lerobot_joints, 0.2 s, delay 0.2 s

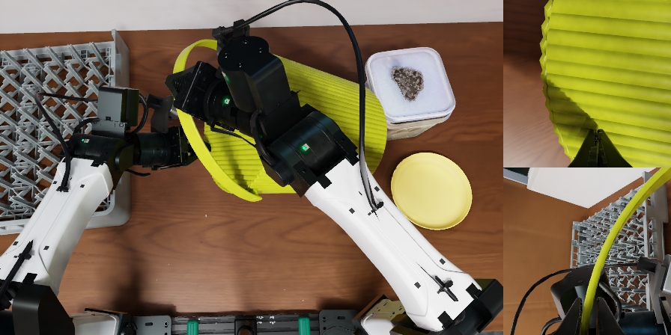R joints 39 93 97 -28 -15 63, 364 88 393, 53 75 -39, 8 -51 -86, 8. L joints -11 91 65 -34 46 -19, 340 67 194, 22 -76 -61, -17 -65 75, 0. Camera 66 -15 885, 32 -1 -95, -3 -100 0
{"right_j1.pos": 39.4, "right_j2.pos": 93.5, "right_j3.pos": 97.2, "right_j4.pos": -27.6, "right_j5.pos": -15.0, "right_j6.pos": 62.5, "right_grip.pos": 9, "left_j1.pos": -10.6, "left_j2.pos": 91.1, "left_j3.pos": 64.7, "left_j4.pos": -34.4, "left_j5.pos": 46.0, "left_j6.pos": -19.1, "left_grip.pos": 0}

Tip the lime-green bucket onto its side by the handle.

{"right_j1.pos": 40.1, "right_j2.pos": 89.0, "right_j3.pos": 81.8, "right_j4.pos": -17.5, "right_j5.pos": -15.1, "right_j6.pos": 62.7, "right_grip.pos": 0, "left_j1.pos": -11.2, "left_j2.pos": 95.7, "left_j3.pos": 57.4, "left_j4.pos": -21.8, "left_j5.pos": 46.9, "left_j6.pos": -19.6, "left_grip.pos": 0}
